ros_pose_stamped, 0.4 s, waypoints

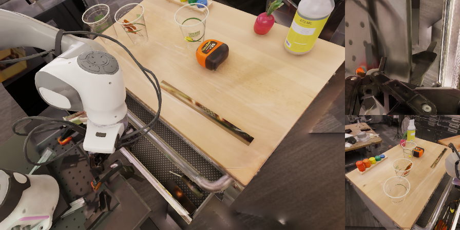R 223 -57 -96, -41 2 -91, 91 -3 -41, 87. Camera 320 -372 451, 20 46 -86, 71 -68 -20
pose: {position: {x: 0.2233, y: -0.0565, z: -0.0962}, orientation: {x: -0.703, y: -0.680, z: 0.144, w: 0.154}}
gripper: {position: 0.0869}

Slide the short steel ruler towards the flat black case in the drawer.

pose: {position: {x: 0.2240, y: -0.0632, z: -0.0990}, orientation: {x: -0.703, y: -0.678, z: 0.147, w: 0.159}}
gripper: {position: 0.0872}
